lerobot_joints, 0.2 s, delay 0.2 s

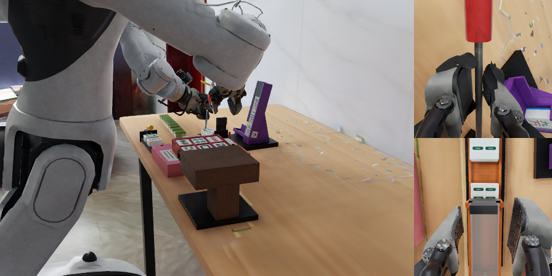R joints -25 -60 13 -98 -29 -24 60, 367 37 147, 1 54 -84, 100 -1 0, 44. L joints 31 -38 17 -109 -72 8 72, 414 276 80, 80 24 -56, 60 -46 66, 7. Camera -75 -1043 442, 33 89 -31, 94 -34 0
{"right_j1.pos": -24.6, "right_j2.pos": -59.8, "right_j3.pos": 12.8, "right_j4.pos": -97.8, "right_j5.pos": -29.0, "right_j6.pos": -23.9, "right_j7.pos": 59.6, "right_grip.pos": 36, "left_j1.pos": 30.5, "left_j2.pos": -38.4, "left_j3.pos": 17.3, "left_j4.pos": -109.4, "left_j5.pos": -72.0, "left_j6.pos": 7.7, "left_j7.pos": 72.4, "left_grip.pos": 5}

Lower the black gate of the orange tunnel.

{"right_j1.pos": -24.8, "right_j2.pos": -60.0, "right_j3.pos": 12.3, "right_j4.pos": -97.7, "right_j5.pos": -29.5, "right_j6.pos": -24.0, "right_j7.pos": 59.5, "right_grip.pos": 37, "left_j1.pos": 30.7, "left_j2.pos": -38.6, "left_j3.pos": 17.4, "left_j4.pos": -108.8, "left_j5.pos": -72.2, "left_j6.pos": 7.6, "left_j7.pos": 72.4, "left_grip.pos": 0}
